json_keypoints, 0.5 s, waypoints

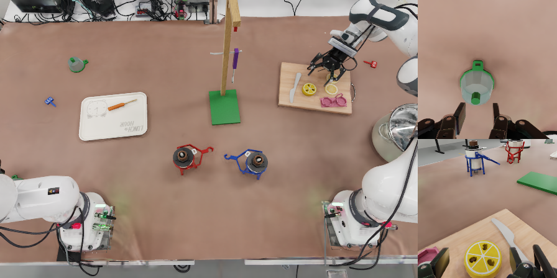R 555 -456 81, -61 58 -53, 69 72 0, 78. L 124 852 112, -27 -19 -94, 52 -85 3, 36. Camera -92 24 1045, 36 1 -93, 0 -100 -1
{"right": {"points": [628.4, -525.7, 145.2, 521.2, -491.0, 81.2, 588.8, -420.3, 80.9]}, "left": {"points": [156.6, 875.3, 225.3, 138.7, 827.9, 113.0, 109.5, 875.9, 111.5]}}

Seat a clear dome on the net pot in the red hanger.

{"right": {"points": [628.3, -525.8, 144.9, 521.1, -491.1, 80.8, 589.2, -419.9, 81.1]}, "left": {"points": [150.5, 881.3, 228.0, 131.5, 835.6, 115.1, 101.4, 883.1, 115.0]}}
